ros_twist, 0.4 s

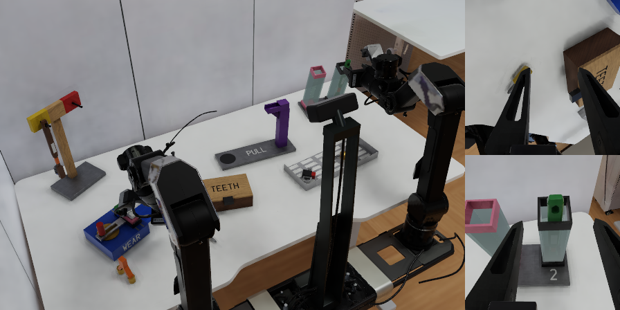R 433 -422 196, 96 -23 -13, -24 -97 -1, 59. L 254 269 90, 30 -36 -88, 78 -45 44, 42. Camera -504 504 922, 68 -36 -65, -48 -88 -1

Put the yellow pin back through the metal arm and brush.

right_twist: {linear: {x: 0.000, y: 0.000, z: 0.000}, angular: {x: 0.00, y: 0.00, z: 0.00}}
right_gripper: {position: 0.060}
left_twist: {linear: {x: -0.042, y: -0.036, z: -0.024}, angular: {x: 0.18, y: 0.29, z: -0.62}}
left_gripper: {position: 0.042}
